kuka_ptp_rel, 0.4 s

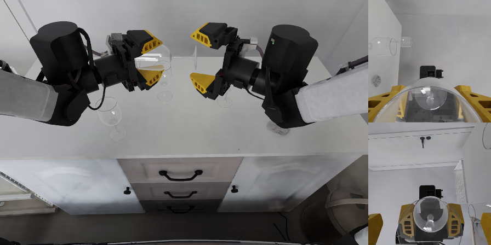R joints 19 96 40 53 -37 90, 384 -40 247, 56 83 -3, -4 -1 -100, 93. L joints -17 97 42 53 41 -91, 389 46 247, 53 -85 -3, 4 -1 100, 56. Camera -13 -2 505, 63 -2 -77, -2 -100 1

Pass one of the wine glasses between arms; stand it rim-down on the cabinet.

R: PTP_REL {A1 -0.54, A2 -0.52, A3 -0.42, A4 -0.22, A5 -0.55, A6 0.20}
R: GRIP(94.0)
L: PTP_REL {A1 -0.28, A2 -0.05, A3 -0.02, A4 -0.12, A5 0.44, A6 0.07}
L: GRIP(49.8)
